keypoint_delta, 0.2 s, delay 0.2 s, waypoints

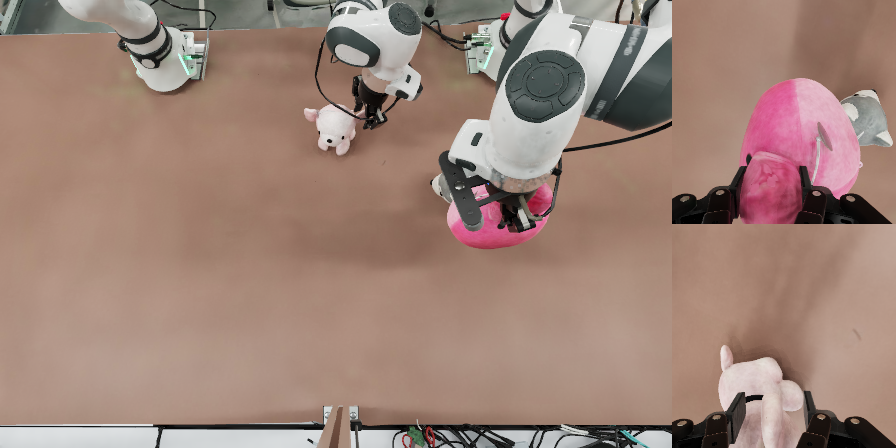R 45 914 630, -18 98 6, 42 13 -90, 53. L 273 663 265, 23 97 3, -26 4 96, 46. Camera 1041, -3 94 34, 100 3 0

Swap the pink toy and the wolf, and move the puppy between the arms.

R505457497492498511505501488 L459489522485499481483504566
